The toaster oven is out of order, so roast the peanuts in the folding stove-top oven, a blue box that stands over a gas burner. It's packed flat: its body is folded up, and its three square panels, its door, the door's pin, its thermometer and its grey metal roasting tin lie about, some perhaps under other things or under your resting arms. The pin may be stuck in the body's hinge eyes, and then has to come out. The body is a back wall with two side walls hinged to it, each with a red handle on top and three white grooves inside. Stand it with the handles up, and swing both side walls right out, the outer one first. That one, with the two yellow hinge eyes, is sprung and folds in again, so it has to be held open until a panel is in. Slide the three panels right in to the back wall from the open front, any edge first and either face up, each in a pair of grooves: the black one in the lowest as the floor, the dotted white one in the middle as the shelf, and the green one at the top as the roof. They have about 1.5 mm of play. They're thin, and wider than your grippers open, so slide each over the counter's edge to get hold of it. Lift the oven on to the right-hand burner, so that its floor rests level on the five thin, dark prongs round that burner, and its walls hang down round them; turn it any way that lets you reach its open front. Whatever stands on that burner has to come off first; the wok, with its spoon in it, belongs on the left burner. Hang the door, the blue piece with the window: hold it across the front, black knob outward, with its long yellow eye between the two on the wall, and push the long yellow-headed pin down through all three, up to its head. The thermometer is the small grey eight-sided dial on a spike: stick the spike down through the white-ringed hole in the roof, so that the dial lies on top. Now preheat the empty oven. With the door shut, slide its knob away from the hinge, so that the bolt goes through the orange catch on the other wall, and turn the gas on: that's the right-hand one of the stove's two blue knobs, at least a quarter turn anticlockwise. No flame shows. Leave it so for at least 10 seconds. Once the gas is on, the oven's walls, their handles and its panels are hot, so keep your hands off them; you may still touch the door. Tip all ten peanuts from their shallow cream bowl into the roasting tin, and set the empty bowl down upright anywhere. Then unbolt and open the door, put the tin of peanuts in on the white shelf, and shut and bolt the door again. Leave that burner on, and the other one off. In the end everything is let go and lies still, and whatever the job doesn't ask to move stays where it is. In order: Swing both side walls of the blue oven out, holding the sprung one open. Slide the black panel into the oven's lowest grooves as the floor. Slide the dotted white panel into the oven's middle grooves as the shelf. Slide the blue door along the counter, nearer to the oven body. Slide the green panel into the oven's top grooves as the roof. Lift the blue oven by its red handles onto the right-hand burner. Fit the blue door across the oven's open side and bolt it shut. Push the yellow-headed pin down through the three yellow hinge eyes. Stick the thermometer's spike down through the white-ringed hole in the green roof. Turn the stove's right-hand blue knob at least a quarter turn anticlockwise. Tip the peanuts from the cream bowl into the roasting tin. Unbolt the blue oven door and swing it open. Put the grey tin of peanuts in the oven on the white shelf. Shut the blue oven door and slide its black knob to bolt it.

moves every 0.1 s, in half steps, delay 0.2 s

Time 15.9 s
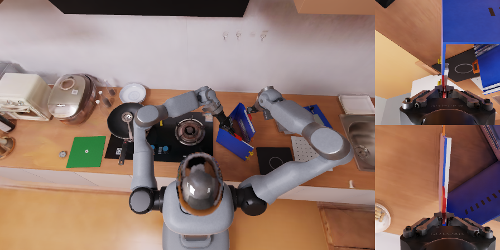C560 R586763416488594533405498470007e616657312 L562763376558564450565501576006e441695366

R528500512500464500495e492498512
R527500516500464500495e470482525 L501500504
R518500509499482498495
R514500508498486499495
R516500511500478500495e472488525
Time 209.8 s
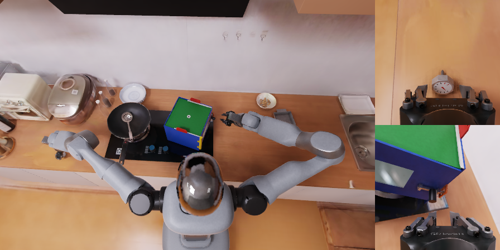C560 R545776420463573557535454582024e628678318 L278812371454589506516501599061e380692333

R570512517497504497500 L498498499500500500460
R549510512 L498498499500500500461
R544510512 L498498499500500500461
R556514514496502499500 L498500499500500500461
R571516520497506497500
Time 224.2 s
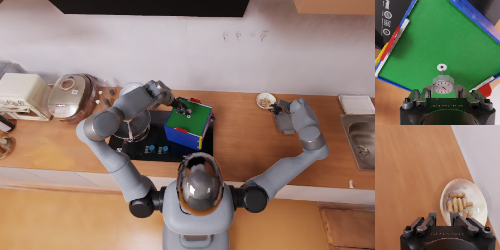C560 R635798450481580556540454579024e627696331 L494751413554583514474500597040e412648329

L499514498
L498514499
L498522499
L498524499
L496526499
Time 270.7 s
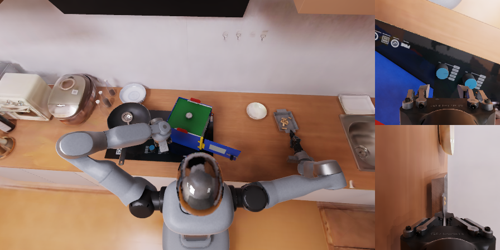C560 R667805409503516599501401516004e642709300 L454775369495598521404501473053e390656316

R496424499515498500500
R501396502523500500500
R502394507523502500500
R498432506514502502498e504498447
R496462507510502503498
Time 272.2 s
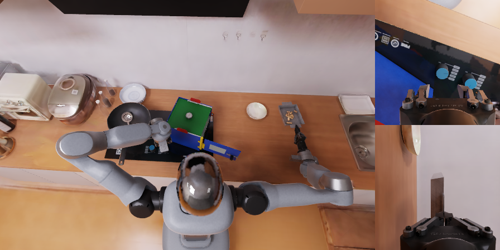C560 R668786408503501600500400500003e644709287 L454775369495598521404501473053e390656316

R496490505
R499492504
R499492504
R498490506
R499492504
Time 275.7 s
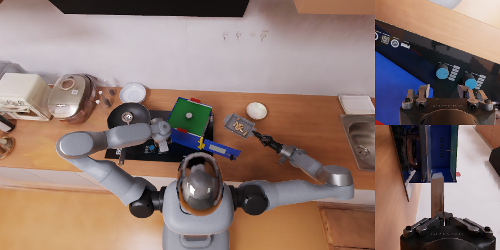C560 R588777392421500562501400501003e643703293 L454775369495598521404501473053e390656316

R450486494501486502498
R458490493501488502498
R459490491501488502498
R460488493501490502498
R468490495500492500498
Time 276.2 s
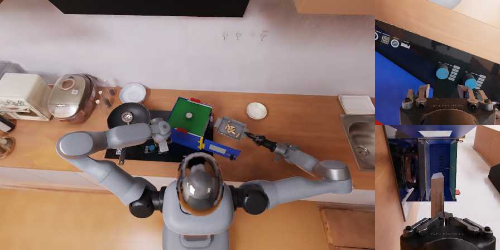C560 R576776389414499551501400501003e642702298 L454775369495598521404501473053e390656316

R472490496500492500498
R476488497501492502498
R480490497501494502498
R484494498
R484492498501496502498
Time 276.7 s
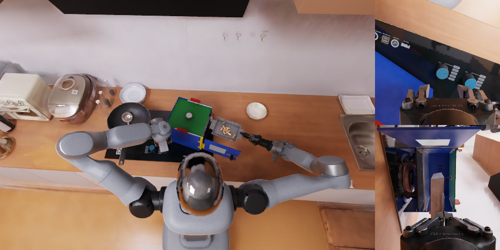C560 R570775388411500546501400501003e641701302 L454775369495598521404501473053e390656316

R482490497
R484490500502496501498
R488492499
R492490500
R494492500
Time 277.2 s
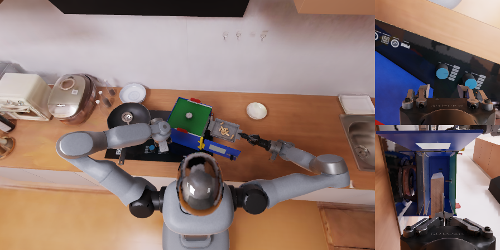C560 R568775387410500544501400501003e641700303 L454775369495598521404501473053e390656316

R496492501
R496492501
R496492501
R496492501
R496492501
R496494501
R498496499
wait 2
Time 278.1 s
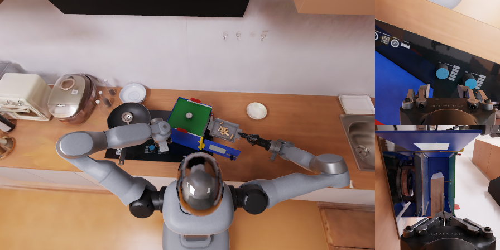C560 R567774387410499543501400500003e640700304 L454775369495598521404501473053e390656316

hold
R472502511
R444506522
R439506518
R439508516
R436512522
R439508516
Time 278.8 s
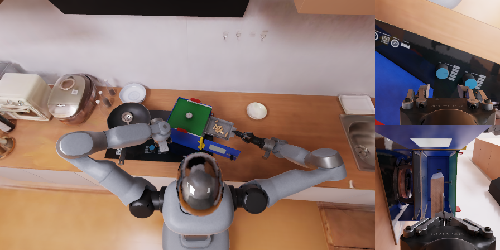C560 R557775392410499544501400500003e637700312 L454775369495598521404501473053e390656316

R439508516
R436510522499498502498
R439506518
R439510518
R436510522
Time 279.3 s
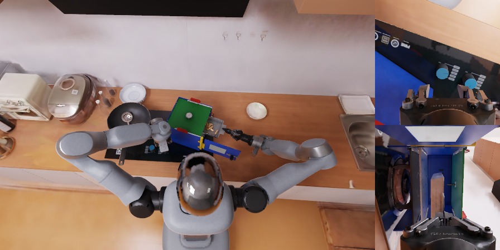C560 R541777398410498543502400500003e632700324 L454775369495598521404501473053e390656316

R439506516
R439508516
R438510520
R446508516
R454506514
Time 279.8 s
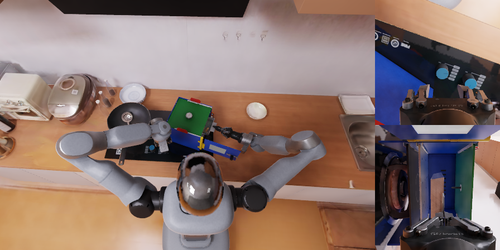C560 R526779404410498543502400500003e626702334 L454775369495598521404501473053e390656316

R463508514
R472504511
R479504509
R480506511
R481504509
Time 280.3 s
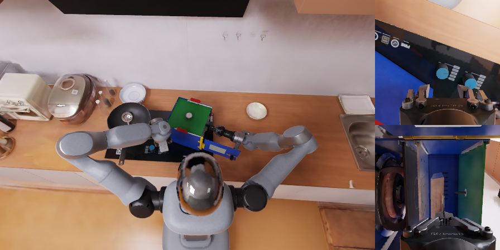C560 R518780406410498543502400500003e621704341 L454775369495598521404501473053e390656316

R488504507
R492508506
R494510507
R496508505
R499508504
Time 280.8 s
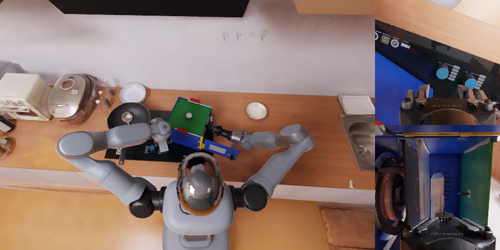C560 R514781407410498543502400501003e619705343 L454775369495598521404501473053e390656316

R499510502
R499512502
R499506502500498500514
R499502504501498498511
R499502504501500498508
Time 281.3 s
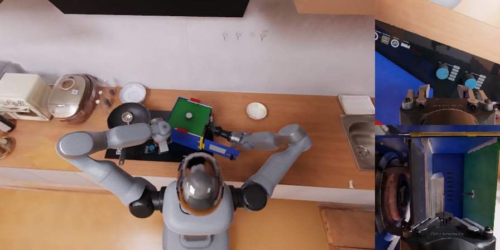C560 R514784407410498543502400501004e618707344 L454775369495598521404501473053e390656316

R499504502
R502506501
R501506498
R501506498
R500506500
R502506501
R502506501
R502506501
R502506501
R502506501
R502504501
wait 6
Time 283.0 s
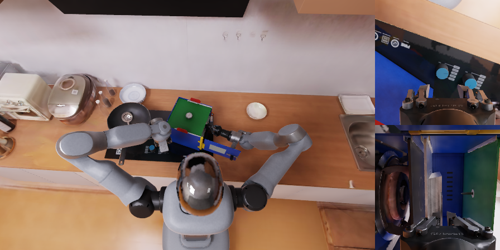C560 R514783408409498542502400500013e618706343 L454775369495598521404501473053e390656316

R514502494
R528502487
R537498487
R535496487
R546494477499502498500
R559492469497506495500
R549490474497506495500
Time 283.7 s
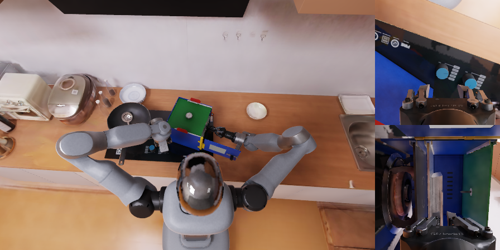C560 R522784405409499542501400501013e622705339 L454775369495598521404501473053e390656316

R545490473497506495500
R553486467495506495500
R562488463493508494500
R538488477497504497500
R536488477497504495500
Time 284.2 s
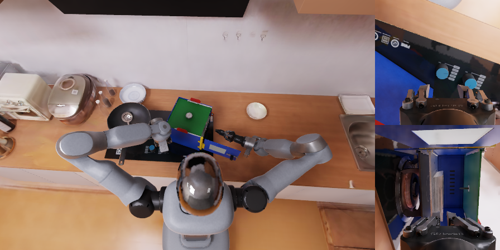C560 R538783396412508547494400505013e631698324 L454775369495598521404501473053e390656316

R550488470498506493500
R562486465495508495500
R537490479497506497500
R535486481499506496500
R548488468498504493500
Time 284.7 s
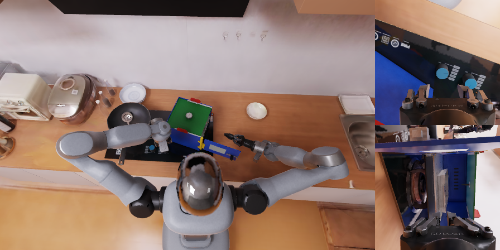C560 R550781389415514551489401509013e637693308 L454775369495598521404501473053e390656316

R560486465496506493500
R536488481497506495500
R535490479497506495500
R549490466495506495500
R560492463494506490500
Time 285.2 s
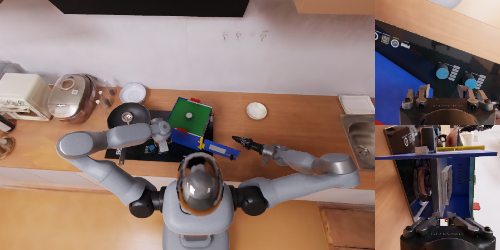C560 R561779382418520554484402513013e637684299 L454775369495598521404501473054e390656316

R538494477498504493500
R531494469498506493500
R536492452494508492500
R543492443493508490500
R526494466495504495500
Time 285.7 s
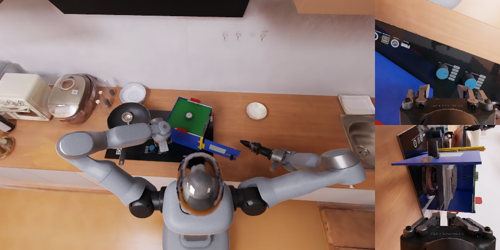C560 R573778373423528558478404518013e631671299 L454775369495598521404501473054e390656316

R507496458499504496523
R498496441504506495523
R496498432504506495516
R480498436505506497505
R468500437505506497500
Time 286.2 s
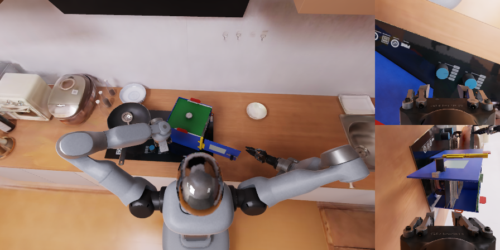C560 R577777361428533561473406519033e626663299 L454775369495598521404501473054e390656316

R461500439504504499500
R472498459
R475498470502502501500
R475498470
R475498472502502501500e507504483
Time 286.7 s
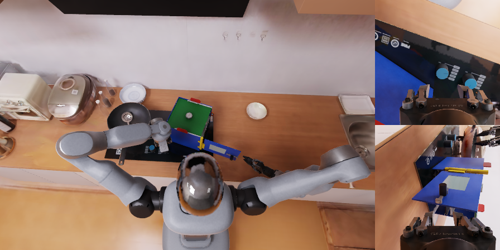C560 R571778347431532565470406515036e626662298 L454775369495598521404501473054e390656316

R481500478e508506479
R484498483502502501500
R487498486
R489498489502502501500
R490498491
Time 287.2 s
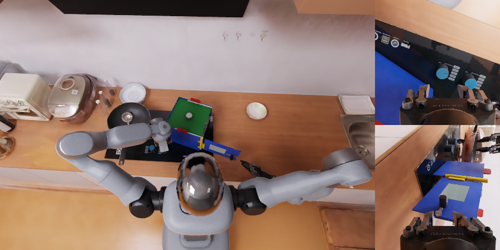C560 R567778341432532566470406514036e627663296 L454775369495598521404501473054e390656316

R488498490
R488498490
R488498490e506504485
R493498494e504504485
R496496501
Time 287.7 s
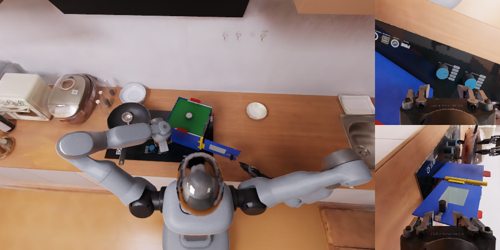C560 R565778339432532566469406514036e627664295 L454775369495598521404501473054e390656316

R498498501
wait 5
R481508524504500501500
R466516547
R461512549
R463510544504500501500
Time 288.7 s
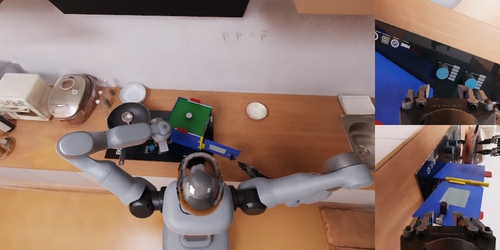C560 R561781343433531567469406513036e630667293 L454775369495598521404501473054e390656316

R465510536
R466508532
R480504519
R492498508
R499500502500500500464
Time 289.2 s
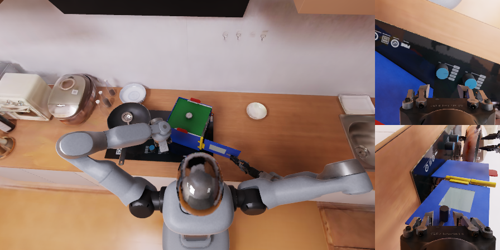C560 R554783351432530567470405512036e634674290 L454775369495598521404501473054e390656316

R499500502500500500464
R500500500500500500476
R502500501500500500483
R502500501500500500483
R502500501500500500483
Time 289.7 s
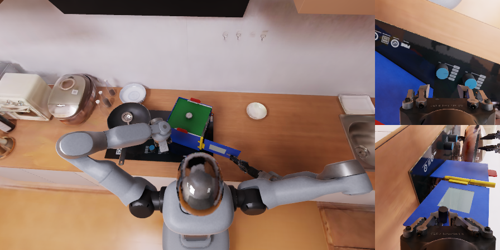C560 R554783351432530567470405512018e635676290 L454775369495598521404501473054e390656316

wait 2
R508498517504498501490
R514498533508498502490
R520498553512496503490
R523498565513496504490
R523498575513496506490
R518500576512496508490
R514500554510498503490e513540499
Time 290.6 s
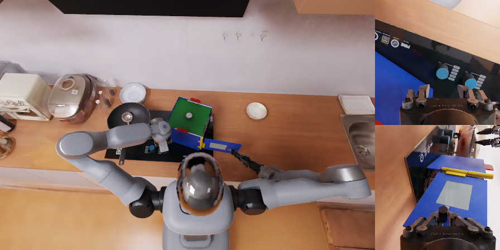C560 R557783362429522566474404504019e638682288 L454775369495598521404501473054e390656316

R510500553507498504490e513544499
R505500564507496506490
R506500552507498504490
R502500552507500506490
R494500567506498508490
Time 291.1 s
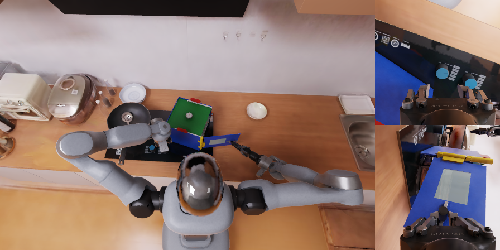C560 R558783377424513564480402496018e642698285 L454775369495598521404501473054e390656316

R498498551505498505490
R494498550502498507490
R486498565502498509490
R492498550505500505490
R487498548502500507490
